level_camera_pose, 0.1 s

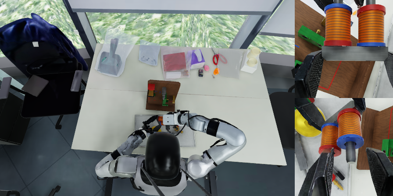R 104 875 277, -49 83 28, -3 -34 94, 37. L 54 912 275, 75 8 66, 34 81 -48, 64. Camera 1038, -1 91 41, 100 1 0
R526719319451583528497466594037 L514728319575508566534581452064

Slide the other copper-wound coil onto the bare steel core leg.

R528715318451582528497466594037 L514728319575507566534581452050
